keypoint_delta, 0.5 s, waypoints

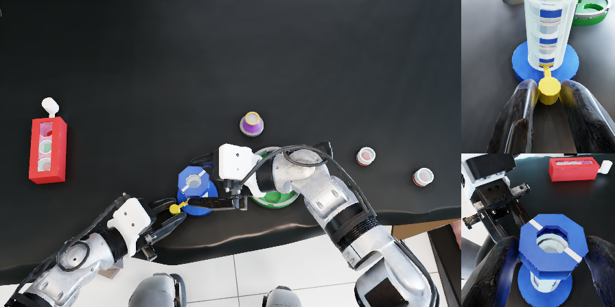R -52 631 186, -92 40 2, 2 0 100, 47. L -95 702 157, 72 42 54, 60 0 -80, 16. Camera 723, 0 94 35, 100 0 0

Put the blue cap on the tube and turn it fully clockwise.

R501486499502500545500500455 L500500500493500510512501485
